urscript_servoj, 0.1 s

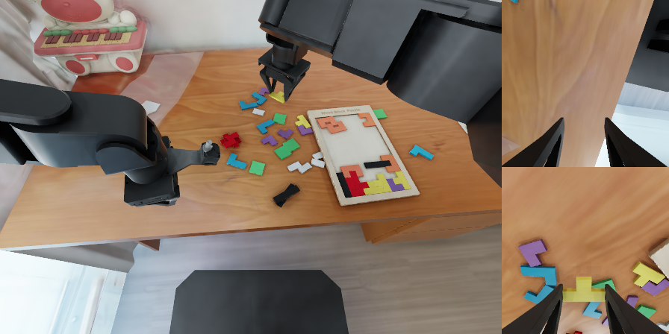R joints -75 2 83 -49 -116 -82 49, 670 -48 48, -1 1 -100, -61 -80 0, 43. L joints 84 -49 -114 130 71 8 -71, 382 175 79, 0 -1 -100, -97 -24 0, 41. Torso joints 120. Base. Camera 219 25 449, 50 0 -87, 0 -100 0
servoj([-1.3044, 0.0376, 1.4447, -0.8638, -2.0166, -1.4384, 0.8589]) # right
rq_move(146) # right
servoj([1.4732, -0.8613, -1.9878, 2.2692, 1.2384, 0.1468, -1.2337]) # left
rq_move(150) # left
set_torso([0.120])
set_base([0.000, 0.000, 0.0000])

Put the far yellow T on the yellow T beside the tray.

servoj([-1.3373, 0.0795, 1.5552, -0.9469, -2.0189, -1.3351, 0.9412]) # right
rq_move(163) # right
rq_move(144) # left
set_base([0.000, 0.000, -0.0001])
